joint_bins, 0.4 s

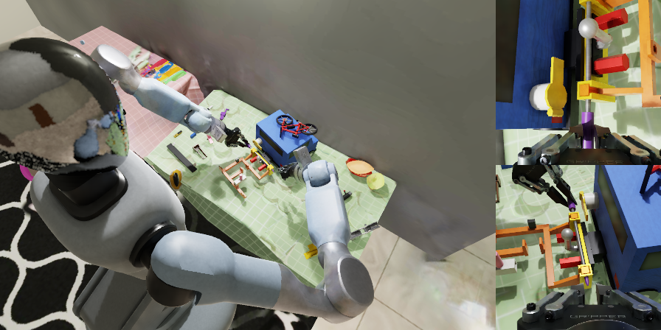R joints -1 42 -47 87 42 -29 -36, 536 -77 141, 22 61 -77, 94 -34 0, 14. L joints -21 -46 93 -88 -21 13 2, 583 138 61, 55 -36 -75, -77 14 -62, 13. Camera -15 -393 1122, 41 36 -84, 67 -75 0

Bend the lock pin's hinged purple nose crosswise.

128 128 128 128 128 128 128 33 129 125 127 127 127 132 127 0
